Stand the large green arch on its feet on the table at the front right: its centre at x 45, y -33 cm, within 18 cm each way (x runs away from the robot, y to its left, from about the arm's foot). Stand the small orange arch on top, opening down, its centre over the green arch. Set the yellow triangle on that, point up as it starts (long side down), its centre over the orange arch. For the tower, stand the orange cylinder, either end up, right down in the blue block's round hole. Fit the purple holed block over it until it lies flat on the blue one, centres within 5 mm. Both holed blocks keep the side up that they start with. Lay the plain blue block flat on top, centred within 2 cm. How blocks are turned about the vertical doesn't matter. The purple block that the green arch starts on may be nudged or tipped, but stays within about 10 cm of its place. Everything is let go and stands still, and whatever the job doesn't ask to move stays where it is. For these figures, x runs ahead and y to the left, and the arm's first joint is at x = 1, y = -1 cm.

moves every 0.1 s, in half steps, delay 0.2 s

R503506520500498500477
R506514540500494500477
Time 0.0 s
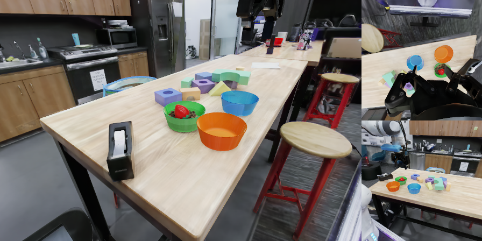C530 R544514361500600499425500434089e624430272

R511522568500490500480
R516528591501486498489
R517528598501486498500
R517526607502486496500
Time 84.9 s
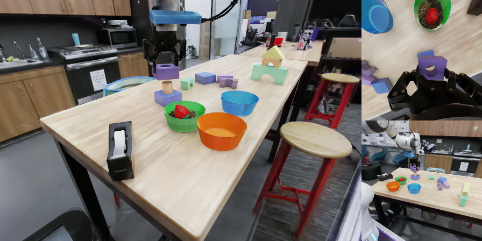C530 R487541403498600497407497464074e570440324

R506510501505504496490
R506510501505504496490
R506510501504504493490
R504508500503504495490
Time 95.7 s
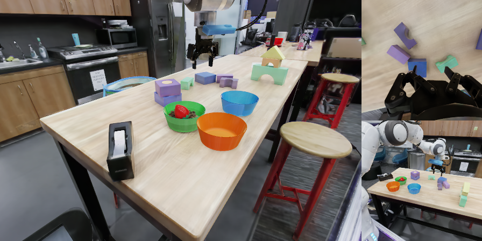C530 R526550454500600501414501449089e573455347

R504518543
R502516538
R501514532497496501500
R502514530
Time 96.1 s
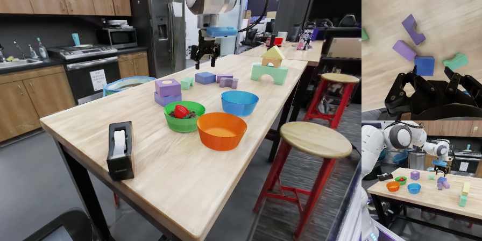C530 R529552461500600501415501447089e573459351

R501514528
R501516528497496501500
R502516526
R497514521
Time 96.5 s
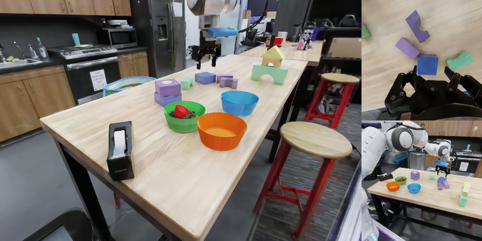C530 R530553464500600501416501446089e574461353

R496512516
R492510511
R490510510
R491510509
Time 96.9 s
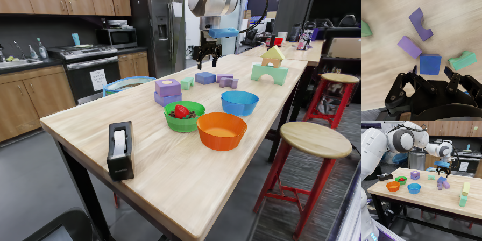C530 R532553465500600501416501445089e574463354

R491510509
R493510510
R496506511
R498500508
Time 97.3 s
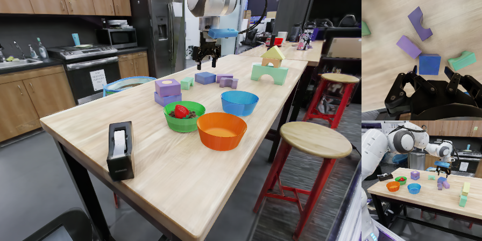C530 R531554465500600500416500445089e574464355

R500496504
R502494501
R503494499
R504498497
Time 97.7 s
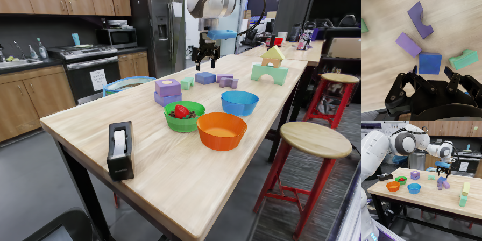C530 R530555467500600500417500445089e573467356

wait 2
R500500496
R500500496
R500500496
R500500496
R500500496
R500500496
R499514497
R498528499
R497536501
R495540504
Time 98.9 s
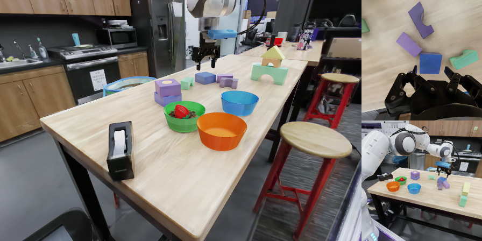C530 R531555467500600500417500445089e573467357

R494538506
R493528510
R493524510
R493522510
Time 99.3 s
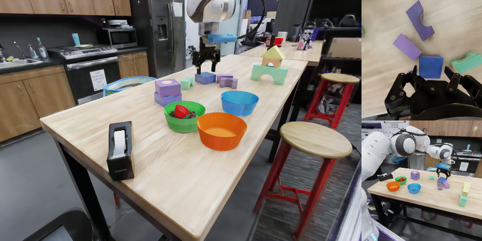C530 R531560465501600498416499445089e573468357

R494522511
R495524509
R495524509
R493518510
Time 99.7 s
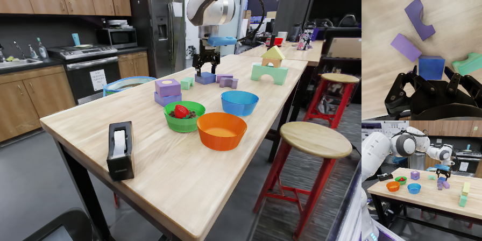C530 R531562465501600498416499445089e573468357

R493514510
R492508511
R492508511
R492506511
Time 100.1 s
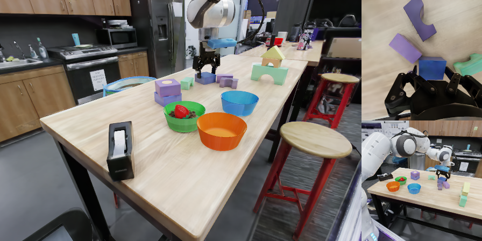C530 R531564465501600498416499445089e572469357

R492506511
R493506508
R495506504
R497504501
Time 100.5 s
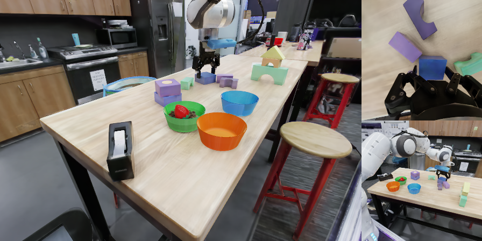C530 R531564466500600499417500445089e572469358

hold
hold
hold
hold
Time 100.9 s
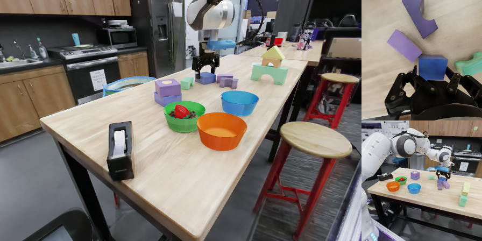C530 R530565467500600500417500445089e572469358

R498498499500502500460
R500498500500502500460
R500498500500502500460
R500496500500502500460
R502476496500502500460
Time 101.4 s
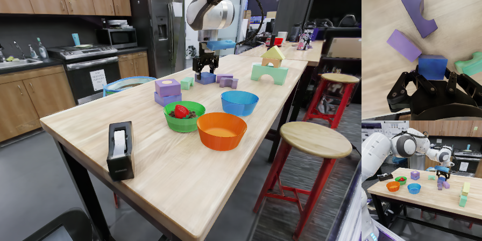C530 R530565466500600500417500445075e572469358

R504456493500502500460
R504436493498502499460
R505420491
R497408476
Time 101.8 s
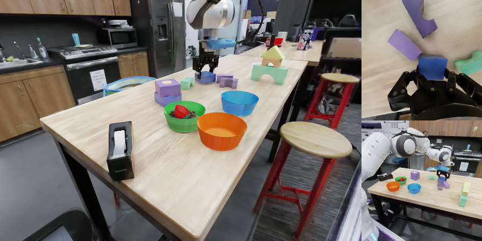C530 R530563467499600501417500445074e572468357

R490402465496506498490
R474418443497508496490
R462438423496510495490
R458458406496510495490
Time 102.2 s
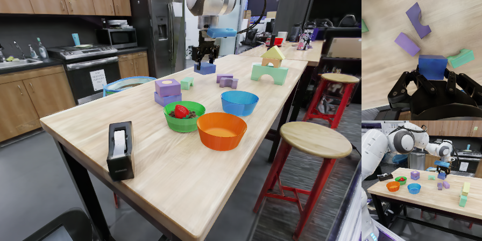C530 R528551465498600501416499445074e573464354

R473474419495508493490
R479480418497510494490
R480482419499512493490
R476480414499512493490
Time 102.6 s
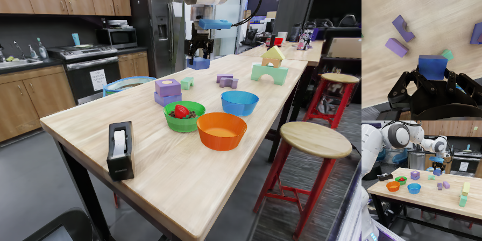C530 R519545455497600500415497448074e572457348

R482482429501510494490
R477480429504510493490
R477480426504510493490
R472480421504510493490
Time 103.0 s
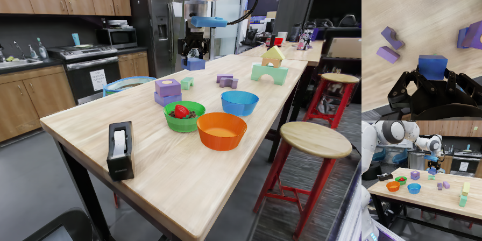C530 R513544445498600498413497452074e571452343

R480482432503508495490
R478480431503510495490
R476480430503510495490
R471480423503512495490
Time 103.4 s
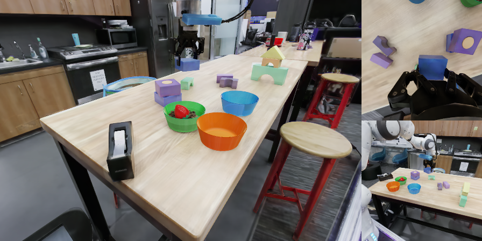C530 R506542434498600498411497455074e570447337

R478482436505510496490
R476482435506510494490
R476480432506510494490
R469480426504510493490
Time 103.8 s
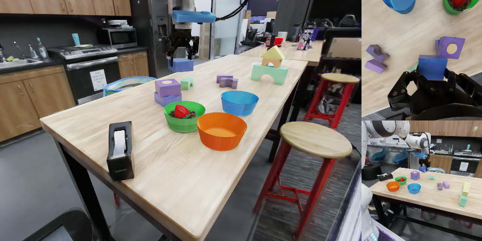C530 R499540424498600497409497459074e570444332

R478482440505508496490
R476488439505510496490
R479494443505510496490
R480498444505510496490
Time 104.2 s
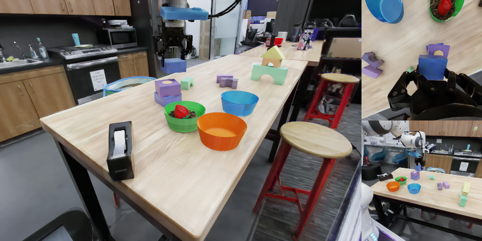C530 R492538414498600497408497462074e570442327

R482500449505508496490
R493496467506506494490
R506506485506506494490
R513512498505504496490
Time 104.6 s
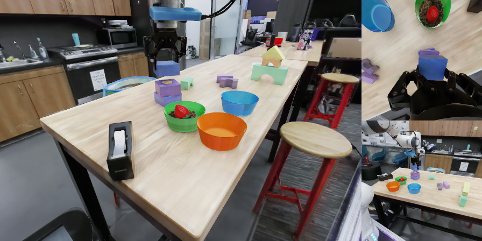C530 R487539405498600497406497465074e570440324

R516518504505504496490
R513520505505502496490
R512518507505502496490
R510518507505502496490
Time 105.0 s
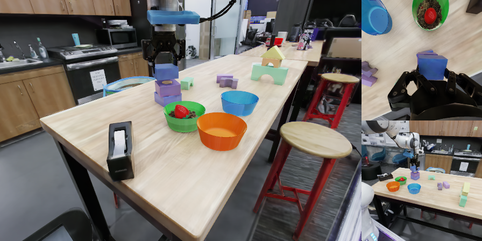C530 R487542403499600497406498466074e569440324

R509518509505502496490
R506520510505502496490
R506514510505502496490
R503510511505502496490
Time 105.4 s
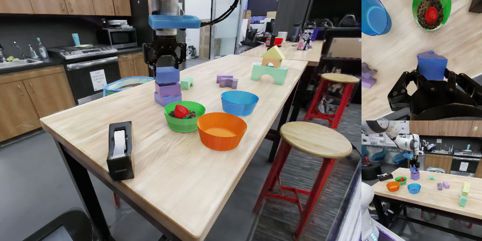C530 R487544402499600497406498466074e569440324

R503504511505502496490
R503502511505502496490
R503502511505502496490
R503502511505502496490
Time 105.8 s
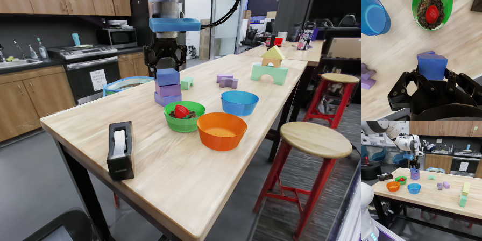C530 R488545402499600497406498466074e569440324

R502502508
R501502507
R500500504
hold
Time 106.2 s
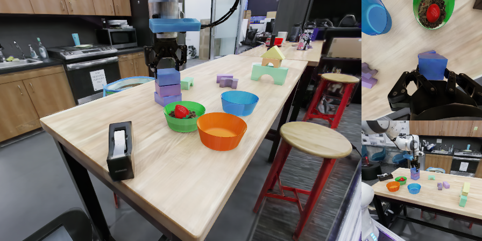C530 R488546403500600499406500467074e569440324

hold
hold
hold
hold
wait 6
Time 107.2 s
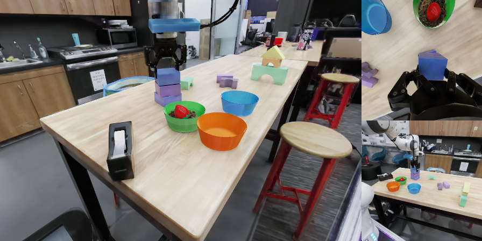C530 R488546404501600500406500467074e569441324

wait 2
R501500498500500500516
R501500498500500500516
R501500498500500500516
R501500498500500500510
hold
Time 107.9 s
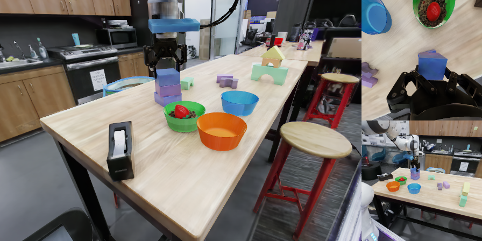C530 R488546404501600500406500467083e569441324

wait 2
R501476498
R501450498
R505410496
R509378491
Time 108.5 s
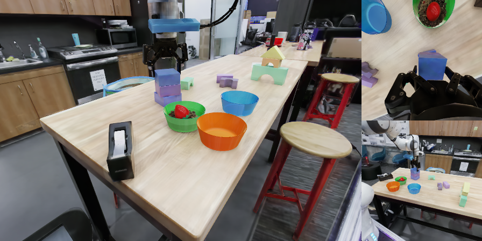C530 R488545404500600500406500467089e569440324

R529364472
R548366453
R552402451
R547440455
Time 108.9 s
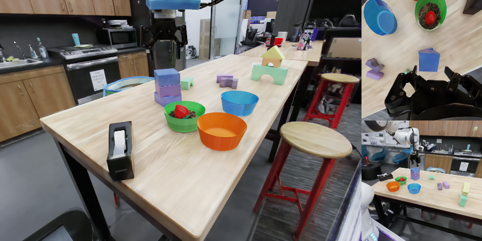C530 R488530404500600500406500467089e572438322

R542476461
R534496466
R531500469
R530496471
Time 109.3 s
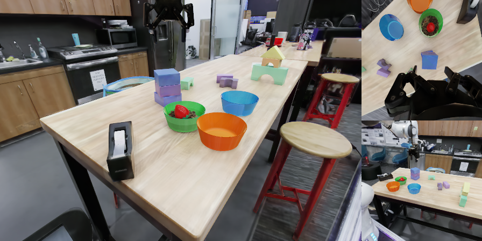C530 R492519400500600500406500467089e578433317

R528492470
R526490473
R522492476
R520494479
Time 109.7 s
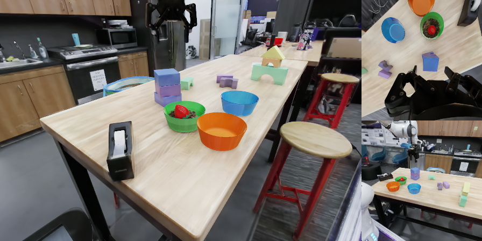C530 R494519398500600500406500467089e580432315

R517498482
R516500484
R512498486
R509498491
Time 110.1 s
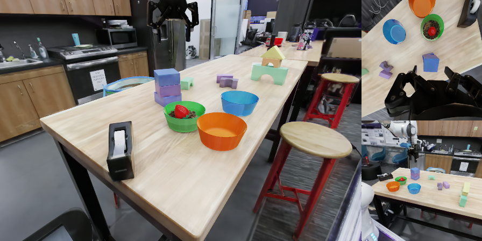C530 R496518397500600500406500467089e581432314

R505498496
hold
hold
R496502503
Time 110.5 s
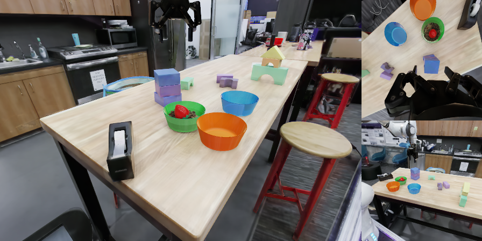C530 R497518395501600500406501467089e582431313

R495502504
R495502504
R495500504
R497500505
R497500505
R497500505
R497500505
R497502505
R498502504
R498502504
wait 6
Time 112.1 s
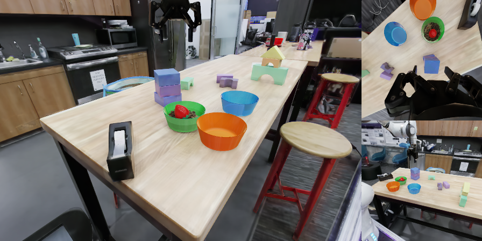C530 R497518395501600500406500467089e583431313

done
